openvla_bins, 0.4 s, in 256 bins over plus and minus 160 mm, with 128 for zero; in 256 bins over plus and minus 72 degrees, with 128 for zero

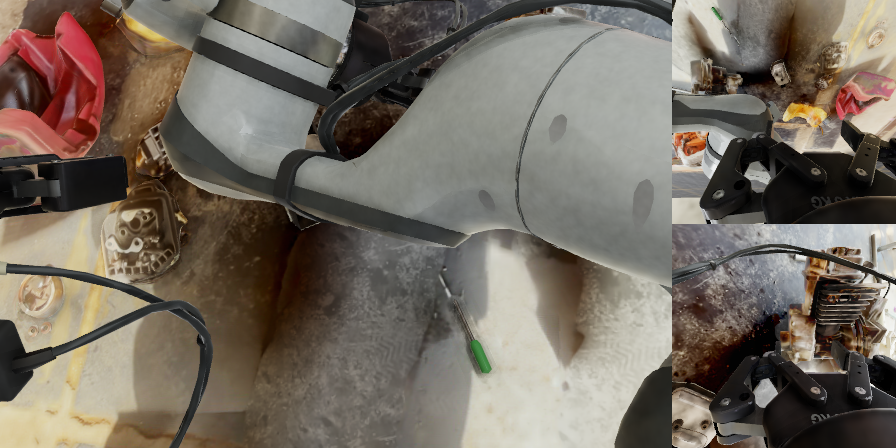R 109 -115 824, 74 21 64, 59 24 -77, 68. L -186 -34 572, 27 -15 95, -96 2 28, 88. Camera 855, -28 -32 -90

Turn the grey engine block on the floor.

148 134 144 128 128 128 200 128 128 128 128 128 128 255
